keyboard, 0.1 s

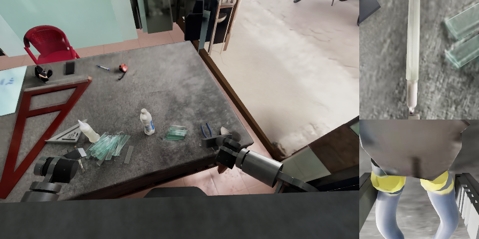R 195 832 413, -11 86 49, -97 0 -23, 40. L -524 780 273, -26 88 40, 83 0 56, 73. Base. Camera 849, 1 83 55, 100 -2 0

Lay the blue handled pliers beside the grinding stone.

R> x40 L> x7
